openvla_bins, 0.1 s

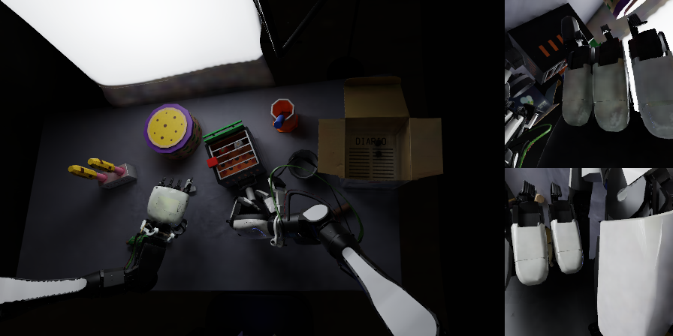R -2 82 849, 1 -17 99, 90 -43 -8, 17, tips 40 92 66, 43 49 71, 22 73 5, 37 71 -9, 48 71 -25. L -191 93 864, 59 3 80, 16 -98 -8, 89, tips 39 -131 73, 40 -15 78, 22 -72 11, 34 -72 -3, 47 -70 -18. Camera 867, -20 -22 -96

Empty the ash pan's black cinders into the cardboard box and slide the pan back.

127 126 129 128 128 128 0 128 128 128 128 128 128 128 128 128 128 128 128 128 128 128 128 128 128 128 128 128 255 128 128 128 128 128 128 128 128 128 128 128 128 128 128 128
